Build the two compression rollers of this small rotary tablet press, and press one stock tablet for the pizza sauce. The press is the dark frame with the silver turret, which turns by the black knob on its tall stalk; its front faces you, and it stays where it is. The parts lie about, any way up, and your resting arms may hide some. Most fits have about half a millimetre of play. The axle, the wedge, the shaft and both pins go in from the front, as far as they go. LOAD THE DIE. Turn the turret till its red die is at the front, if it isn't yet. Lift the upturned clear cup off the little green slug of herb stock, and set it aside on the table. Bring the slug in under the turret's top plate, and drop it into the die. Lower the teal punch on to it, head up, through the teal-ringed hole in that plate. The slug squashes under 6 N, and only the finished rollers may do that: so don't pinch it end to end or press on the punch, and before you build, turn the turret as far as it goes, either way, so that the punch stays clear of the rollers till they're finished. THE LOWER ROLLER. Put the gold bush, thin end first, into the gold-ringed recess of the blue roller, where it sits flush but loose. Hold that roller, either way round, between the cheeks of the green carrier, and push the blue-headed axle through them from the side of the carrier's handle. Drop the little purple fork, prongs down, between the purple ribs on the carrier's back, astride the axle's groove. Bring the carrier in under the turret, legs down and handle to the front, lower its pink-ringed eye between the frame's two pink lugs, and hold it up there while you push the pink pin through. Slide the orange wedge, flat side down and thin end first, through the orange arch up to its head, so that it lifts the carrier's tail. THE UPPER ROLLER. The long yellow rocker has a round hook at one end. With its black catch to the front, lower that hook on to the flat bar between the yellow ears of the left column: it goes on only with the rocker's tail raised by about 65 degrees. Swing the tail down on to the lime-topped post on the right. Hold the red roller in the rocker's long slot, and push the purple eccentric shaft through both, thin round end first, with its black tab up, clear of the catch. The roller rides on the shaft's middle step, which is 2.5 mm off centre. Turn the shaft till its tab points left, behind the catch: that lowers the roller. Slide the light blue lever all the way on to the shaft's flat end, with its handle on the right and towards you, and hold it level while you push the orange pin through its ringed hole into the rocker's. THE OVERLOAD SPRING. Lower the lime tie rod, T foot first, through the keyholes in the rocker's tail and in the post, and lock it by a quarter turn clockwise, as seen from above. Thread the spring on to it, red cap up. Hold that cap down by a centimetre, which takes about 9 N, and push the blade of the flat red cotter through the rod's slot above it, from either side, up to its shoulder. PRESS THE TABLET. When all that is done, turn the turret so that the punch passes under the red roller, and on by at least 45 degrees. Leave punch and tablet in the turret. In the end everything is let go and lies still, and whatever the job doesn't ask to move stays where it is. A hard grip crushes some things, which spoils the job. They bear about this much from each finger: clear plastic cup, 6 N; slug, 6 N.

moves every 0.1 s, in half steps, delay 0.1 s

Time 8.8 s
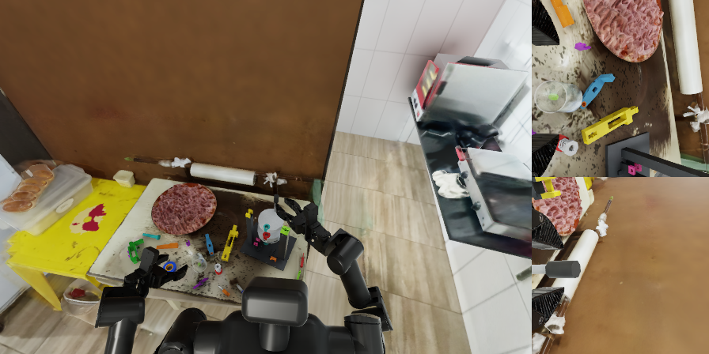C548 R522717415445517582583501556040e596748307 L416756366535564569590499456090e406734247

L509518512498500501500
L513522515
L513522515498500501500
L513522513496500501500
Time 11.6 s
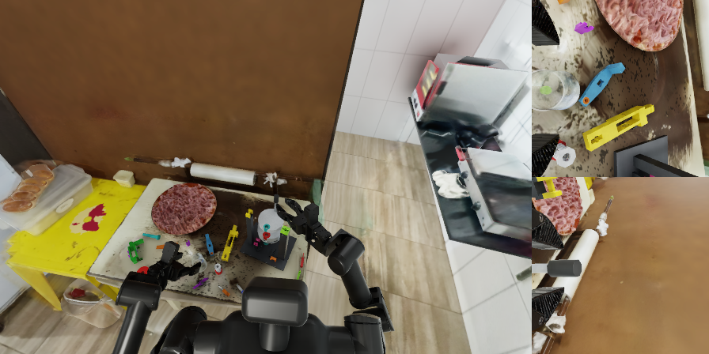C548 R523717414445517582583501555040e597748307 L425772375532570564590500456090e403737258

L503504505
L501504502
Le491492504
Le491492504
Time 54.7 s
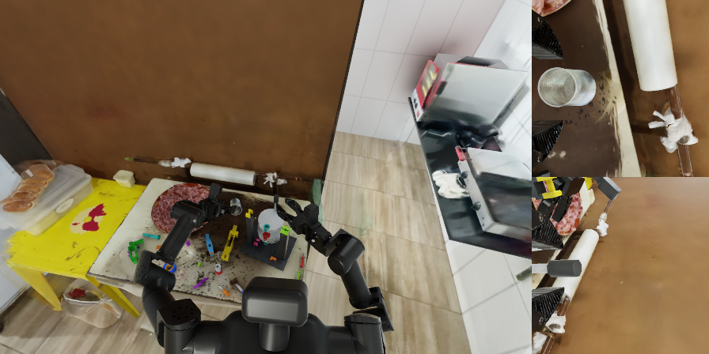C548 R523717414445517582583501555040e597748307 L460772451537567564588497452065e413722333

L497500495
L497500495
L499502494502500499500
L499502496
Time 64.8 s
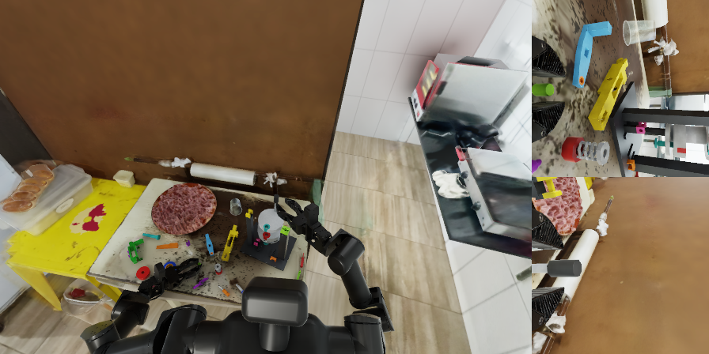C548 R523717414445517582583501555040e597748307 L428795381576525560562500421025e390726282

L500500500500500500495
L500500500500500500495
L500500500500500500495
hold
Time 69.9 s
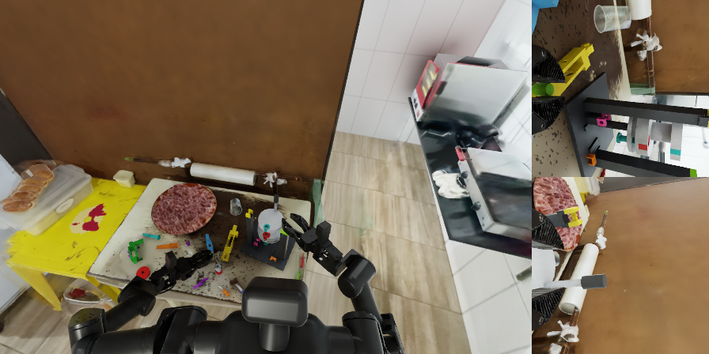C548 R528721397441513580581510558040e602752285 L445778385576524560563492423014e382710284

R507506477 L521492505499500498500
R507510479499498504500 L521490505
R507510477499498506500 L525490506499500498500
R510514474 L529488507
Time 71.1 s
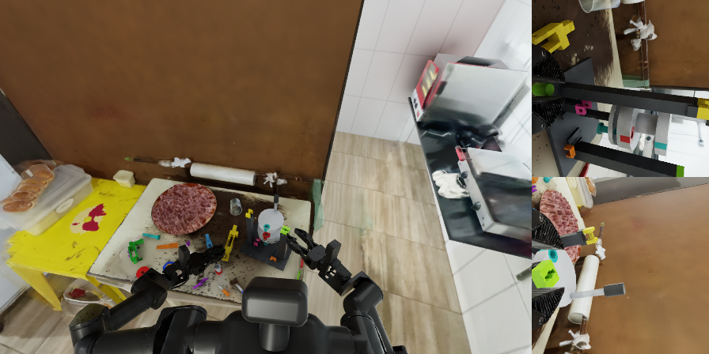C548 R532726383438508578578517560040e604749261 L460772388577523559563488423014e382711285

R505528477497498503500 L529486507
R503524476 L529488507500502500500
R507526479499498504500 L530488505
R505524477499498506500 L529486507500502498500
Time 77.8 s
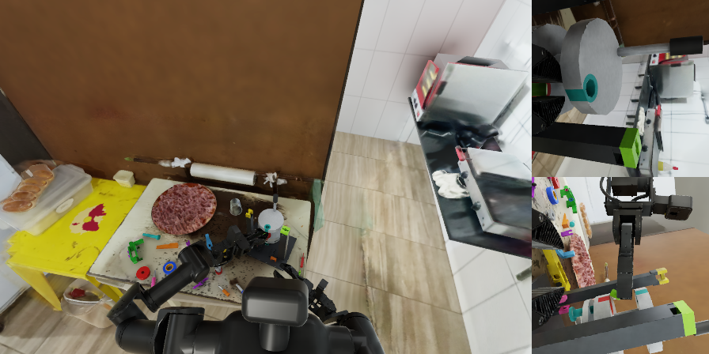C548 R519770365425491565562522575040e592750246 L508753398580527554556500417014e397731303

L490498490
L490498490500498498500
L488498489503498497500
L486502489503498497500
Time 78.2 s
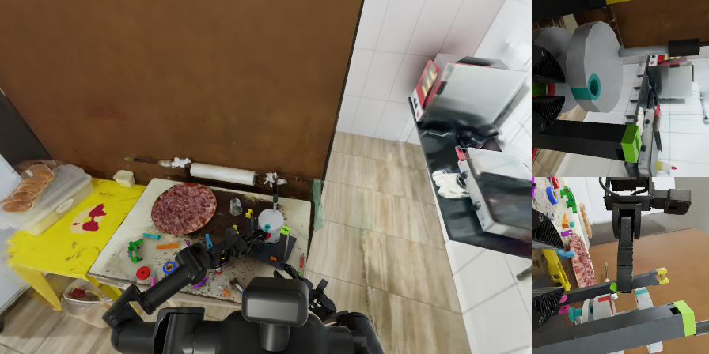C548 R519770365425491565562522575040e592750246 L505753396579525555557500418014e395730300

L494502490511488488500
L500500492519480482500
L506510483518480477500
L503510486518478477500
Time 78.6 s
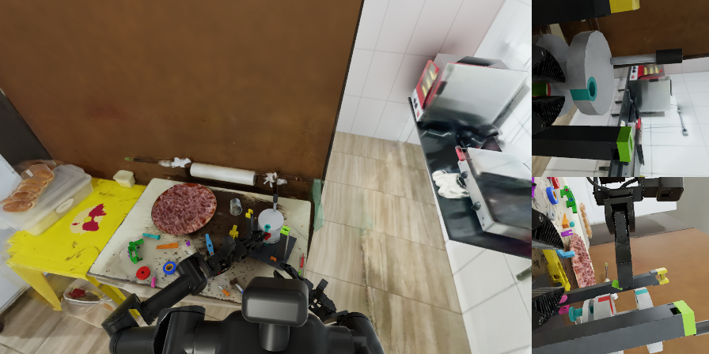C548 R519770365425491565562522575040e592750246 L504751395575511565565504424014e397734294

L503510488518478477500
L503508488519478478500
L502510490519478478500
L503510488519478478500
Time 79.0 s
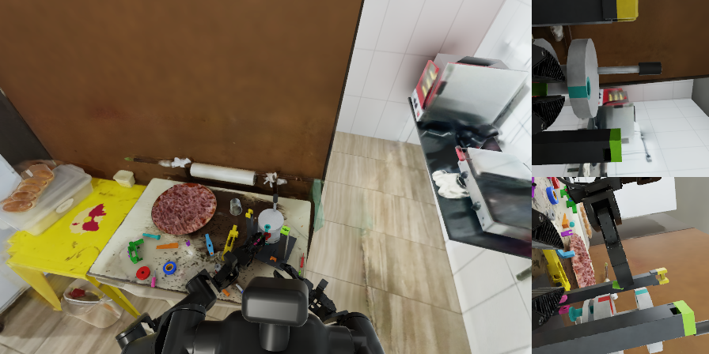C548 R519770365425491565562522575040e592750246 L505751394564488576577504436014e405744286

L502510492509486488500
L503510497507488489500
L500500500516484485500
L504506499509490488500
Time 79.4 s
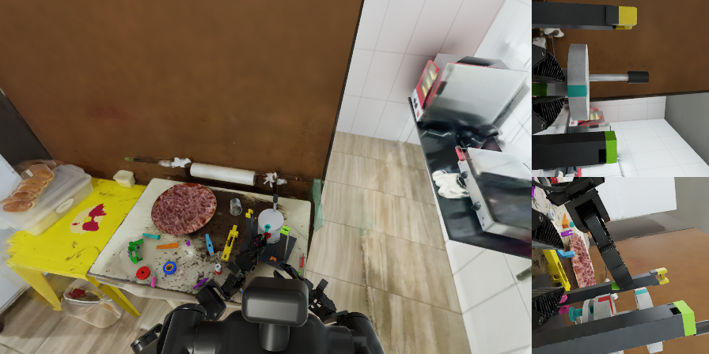C548 R519770365425491565562522575040e592750246 L505751393553473581584501446014e415751282

L501510502
L499500504
L501498504
L503498505
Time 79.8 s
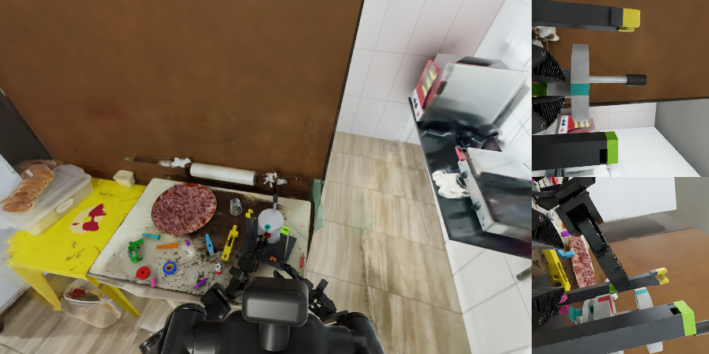C548 R519770365425491565562522575040e592750246 L506752393550470582585500448014e421754282

L503500507
hold
hold
L501500502
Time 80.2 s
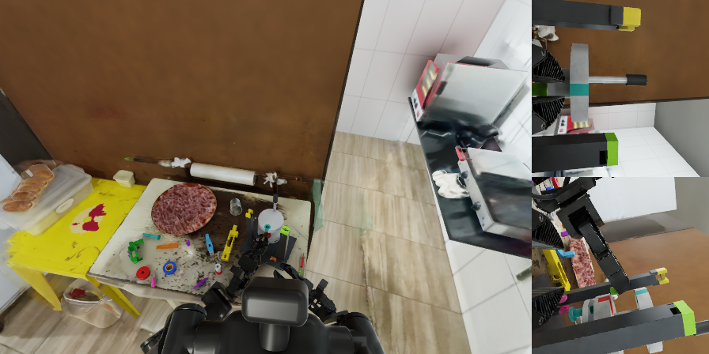C548 R519770365425491565562522575040e592750246 L506752394549470582585500448014e421755282

L503500505
L503500507
L503500505
hold
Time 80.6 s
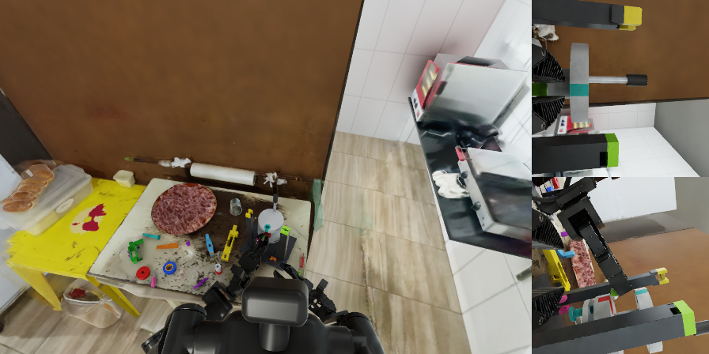C548 R519770365425491565562522575040e592750246 L507752395549470582585500448014e422755283

hold
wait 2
L501500504
L504500509
L504500509
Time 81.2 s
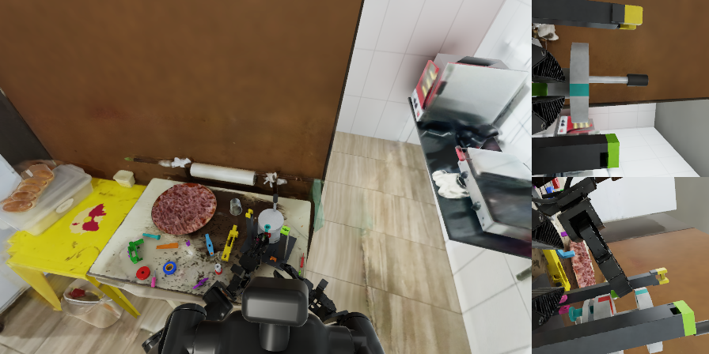C548 R519770365425491565562522575040e592750246 L507752396549470582585500448014e422755283

L503500505
L503502505
L503500507
L503500507
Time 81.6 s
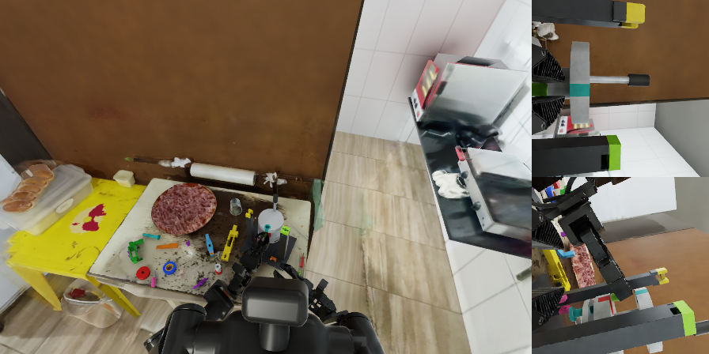C548 R519770365425491565562522575040e592750246 L508752397549470582585500448014e423755284

L503500505
L503500505
L503500505
L503500505
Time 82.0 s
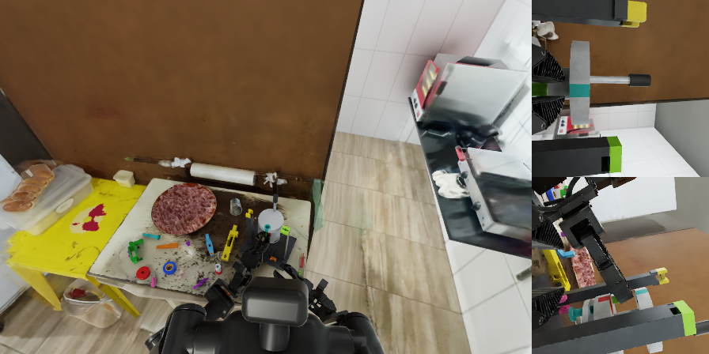C548 R519770365425491565562522575040e592750246 L508752398549470582586500448014e424756285

L503500505
L503500507
L501500506
L501502504
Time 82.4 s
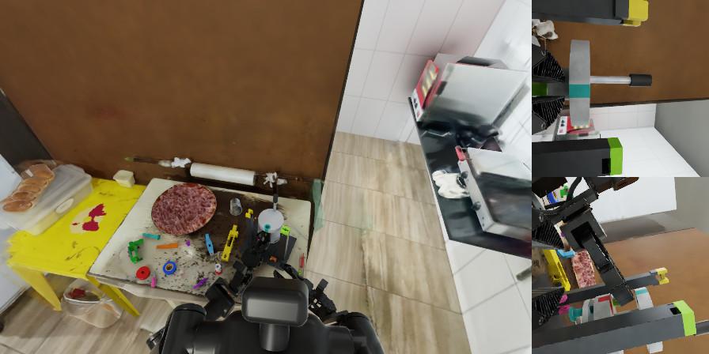C548 R519770365425491565562522575040e592750246 L509752399549470582585500448014e425756286

L501502504
L503500505
L501498502
hold
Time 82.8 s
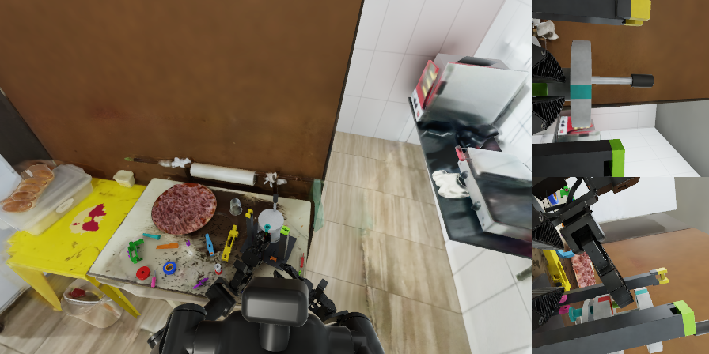C548 R519770365425491565562522575040e592750246 L509753400549470582586500448014e426756286

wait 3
L500502500
L500504498
hold
L500502498
L500504500
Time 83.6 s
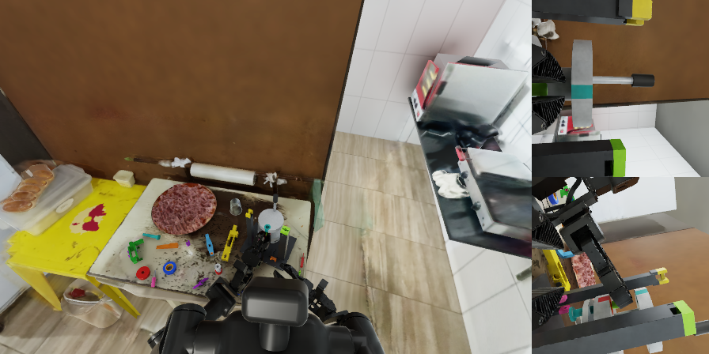C548 R519770365425491565562522575040e592750246 L509753400549470582585499448014e426756286

L500506500
L500506498
L500504498
hold
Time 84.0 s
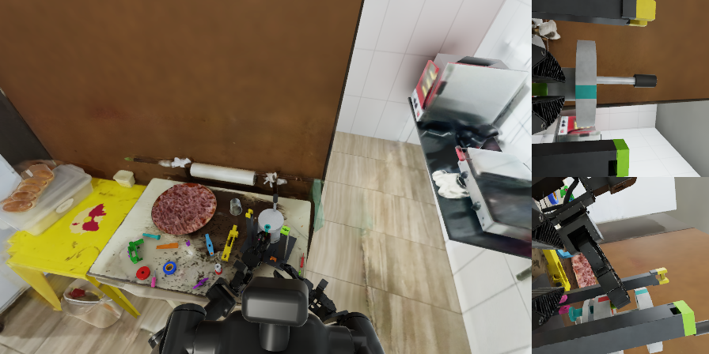C548 R519770365425491565562522575040e592750246 L509754400549470582586499448014e426756286

hold
hold
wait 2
L500502500500500500507
L500502500500500500507
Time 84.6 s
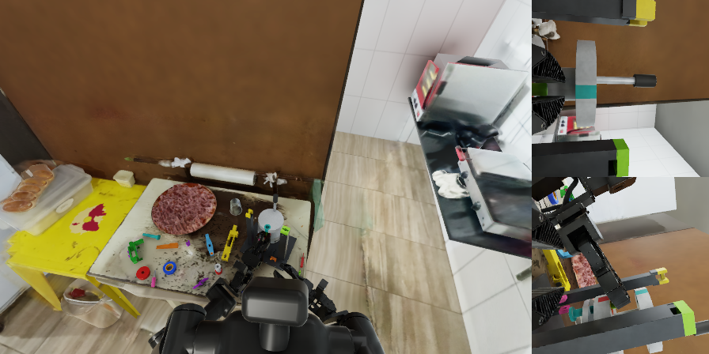C548 R519770365425491565562522575040e592750246 L509754400549470582586499448015e426756286

L500500500500500498505
hold
hold
hold
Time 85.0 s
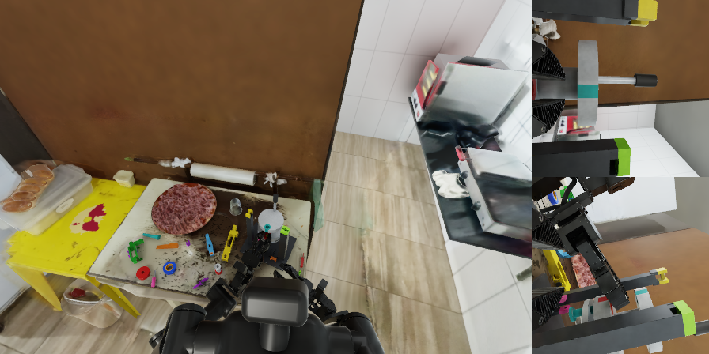C548 R519770365425491565562522575040e592750246 L509754400549469582585499448020e426757286

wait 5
L494498490
L488496481
L484498474
L482498473500500502540
L483496476499500504540
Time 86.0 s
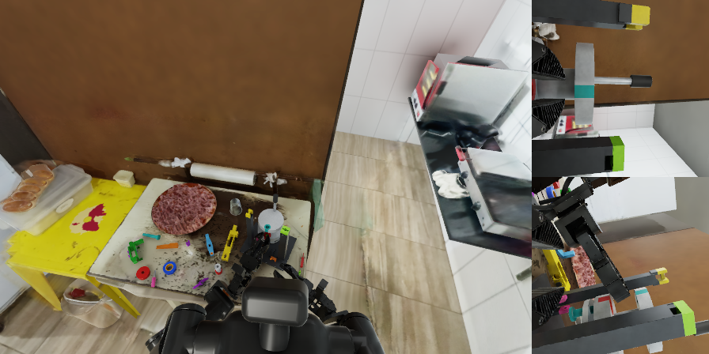C548 R519770365425491565562522575040e592750246 L507753396549469581585499448025e424756284

L483496478499500504534
L484496480500500502516
L486498482500500502506
L487498485
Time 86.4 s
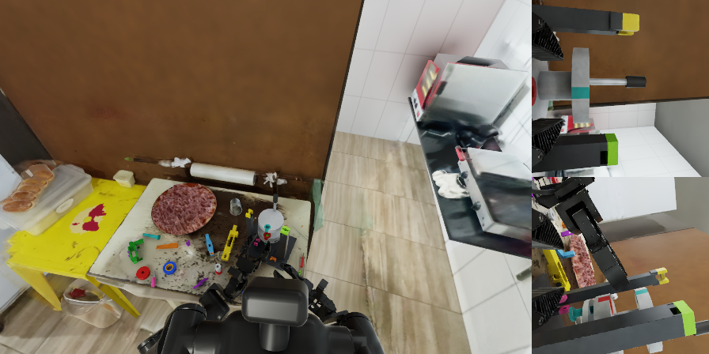C548 R519770365425491565562522575040e592750246 L504752392550470581585500448063e419754281

L489498485
L492500490
L491502496497502503500
L488502499497502505500
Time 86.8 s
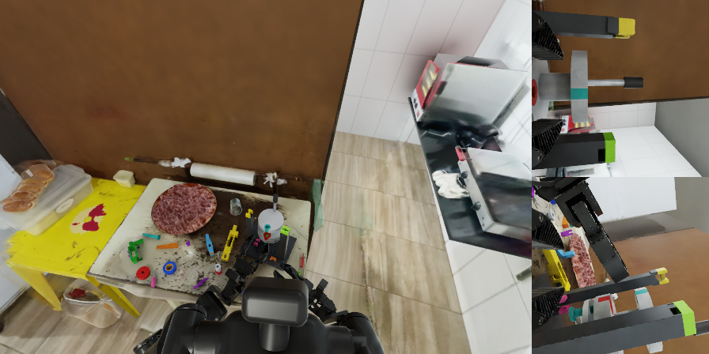C548 R519770365425491565562522575040e592750246 L502752390550471581585500448063e417752279

L488502499499502506500
L490504500497502505500
L488506499497500505500
L490504498
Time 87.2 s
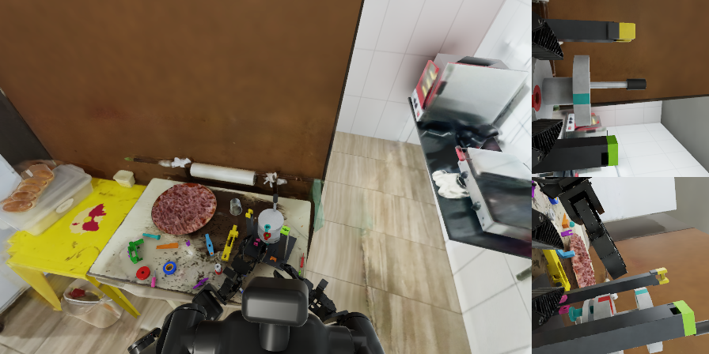C548 R519770365425491565562522575040e592750246 L500752391552474581584503447063e413750279

L492504498499500504500
L492504500499502506500
L492504500
L494504501497500503500
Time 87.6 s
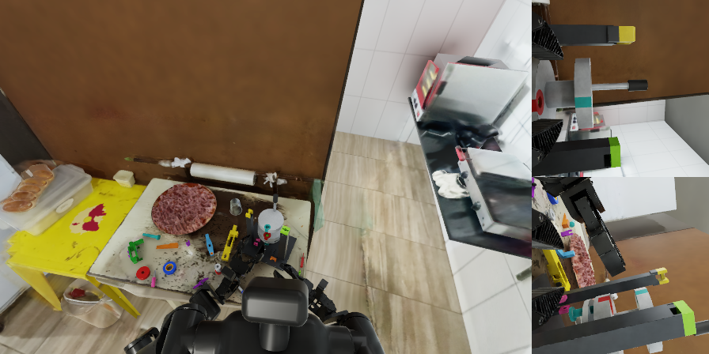C548 R519770365425491565562522575040e592750246 L498752391553476581584505446063e411749279

L494504499
L492502498
L492504498499500504500
L494502499
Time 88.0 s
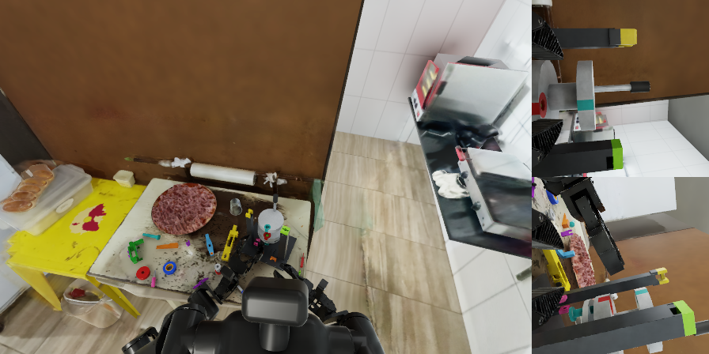C548 R519770365425491565562522575040e592750246 L497753391554477581584505446063e410748279

L494502499497502503500
L494504499
L494502501
L494504499499500504500
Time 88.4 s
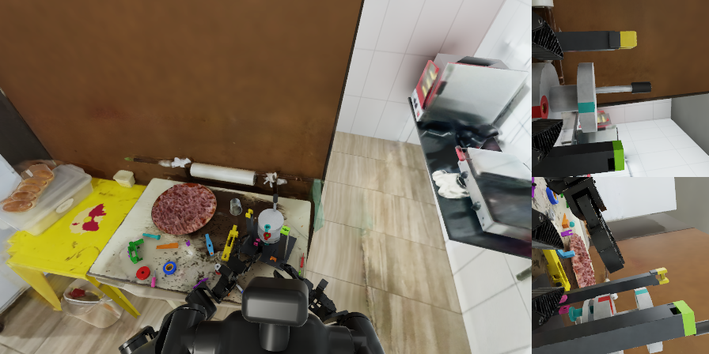C548 R519770365425491565562522575040e592750246 L496753391555479581583506445063e408746279

L494504499
L496502499
hold
hold
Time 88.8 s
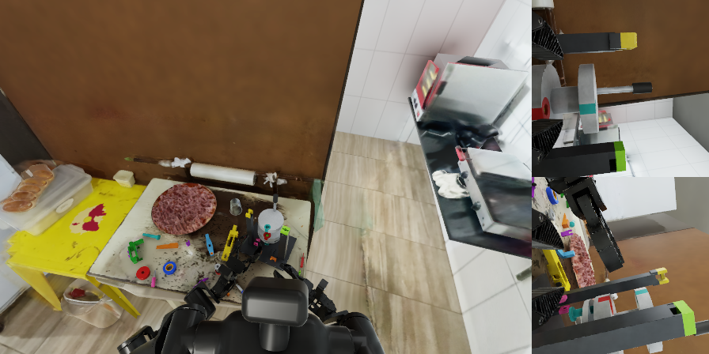C548 R519770365425491565562522575040e592750246 L495753391555480581583507445063e406745279

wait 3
L498508501499502506500e493494503
L490526510499508520500e479482510
L475548521497518540500e461466520
L449566535495522558500e446448529
L413574546490522570500e437430535
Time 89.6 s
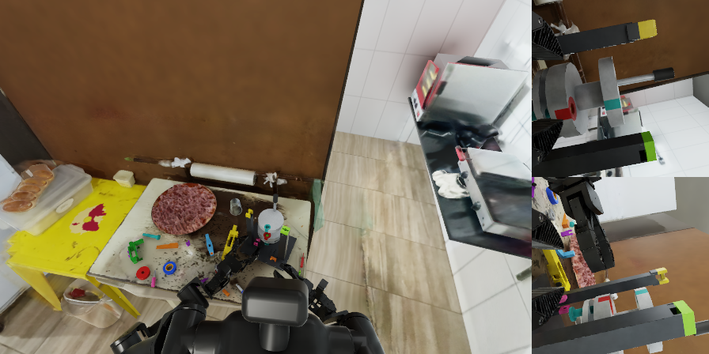C548 R519770365425491565562522575040e592750246 L493762393566495575574522437063e401740282

L378572550485522574500e434416538
L343558550480518577500e436404537
L314534549477510575500e443398534
L306504541474504568500e452396528
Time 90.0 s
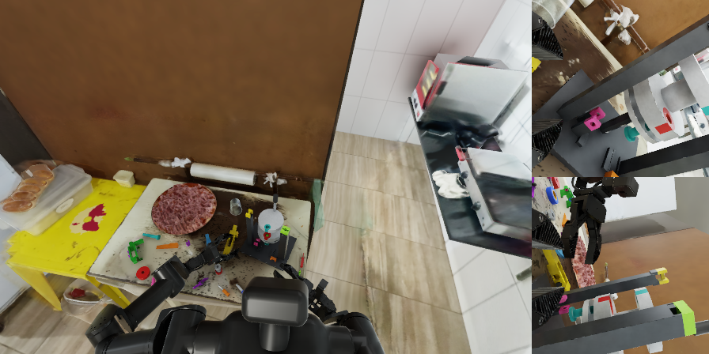C548 R519770365425491565562522575040e592750246 L466778400567542561544544422063e388723288

L314476531474498558500e464402522
L339456520479494546500e474414515
L378454513484492533500e484432509
L428466508492494519500e490460506
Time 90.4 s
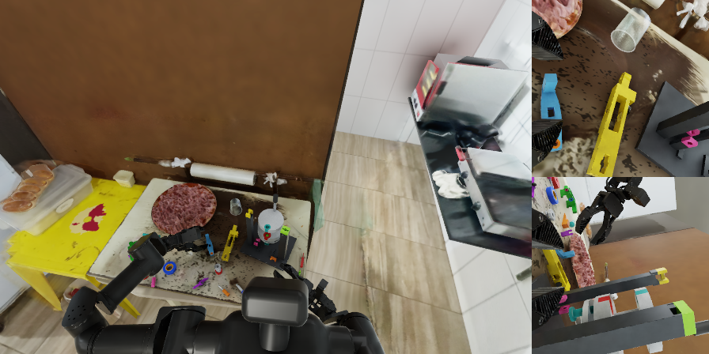C548 R519770365425491565562522575040e592750246 L431775405543575551528542414063e381705292

L472482504498498508500e498484501
L494496501
hold
hold
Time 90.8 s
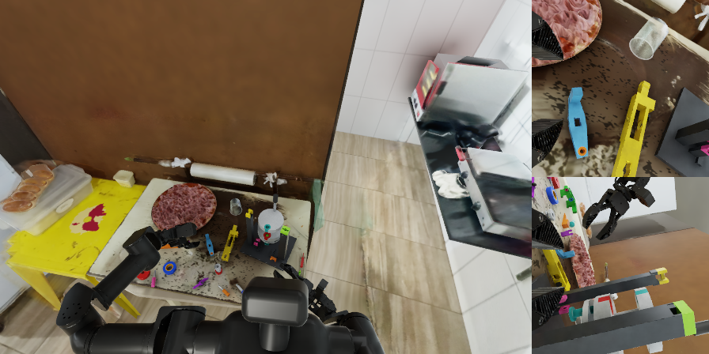C548 R519770365425491565562522575040e592750246 L425771405537578550527542413063e381701293

hold
L489504502497502505500
L478506505495502511500
L473502510495502511500
L473502510495502511500
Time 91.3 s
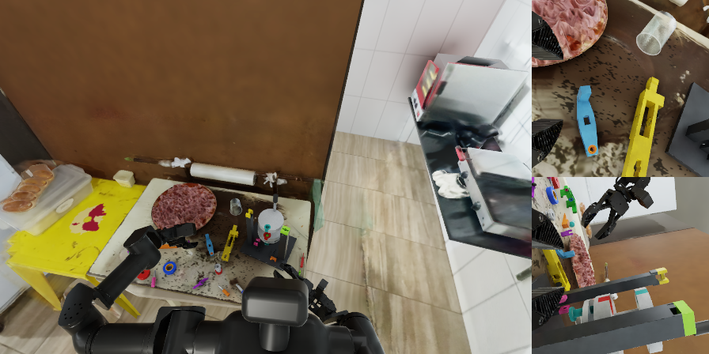C548 R519770365425491565562522575040e592750246 L422773405534582547523541412063e381703294

L471504512497502512500
L479502510498502508500
L478502507496502509500
L476504507495504511500
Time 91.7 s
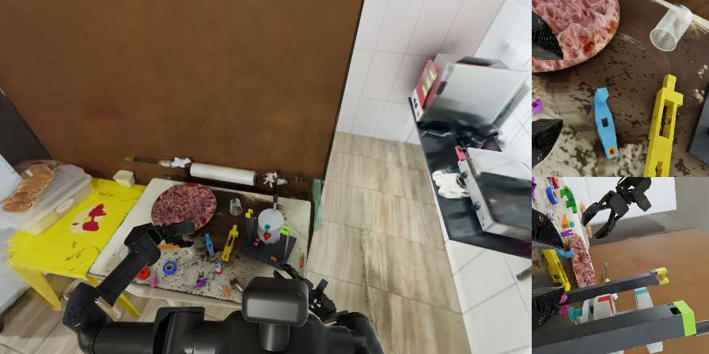C548 R519770365425491565562522575040e592750246 L416774407528586543518540410063e382705296

L473504510495502511500
L473504510495502511500
L473502510497502512500
L480502508498502510500
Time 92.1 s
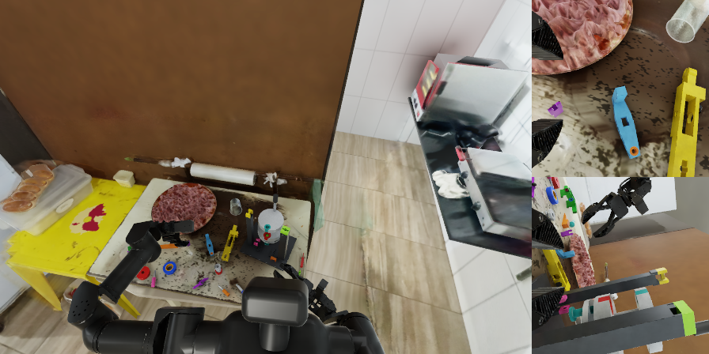C548 R519770365425491565562522575040e592750246 L411775408521589540513538408063e383707298

L480504508496504509500
L477504509496504509500
L473504510495502511500
L473504508495504513500
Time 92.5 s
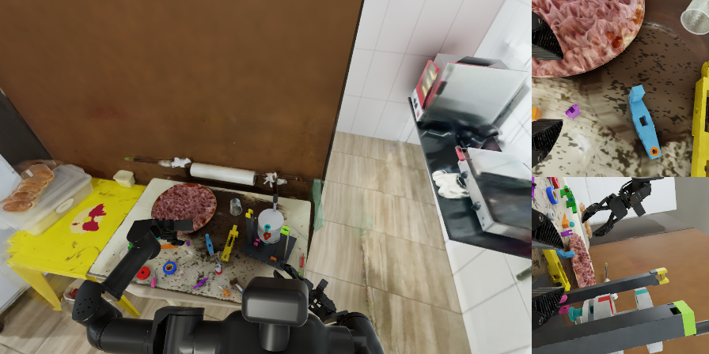C548 R519770365425491565562522575040e592750246 L405776409514592536508535407063e384709301

L475504509495504511500
L480502508498502508500
L480502508498502510500
L476504507495504511500
